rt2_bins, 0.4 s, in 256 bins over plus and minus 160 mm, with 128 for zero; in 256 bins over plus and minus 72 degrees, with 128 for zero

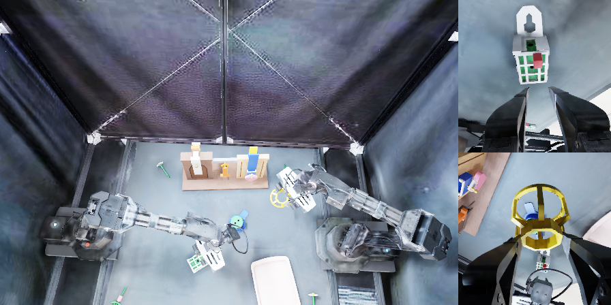R 116 -215 218, 6 27 -96, -77 -60 -22, 43. L -82 61 100, -17 24 -96, -84 -54 1, 22. Camera -240 -37 1267, 44 1 -90, 4 -100 1

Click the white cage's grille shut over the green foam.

0 128 128 128 128 128 128 255 127 131 126 126 127 127 166
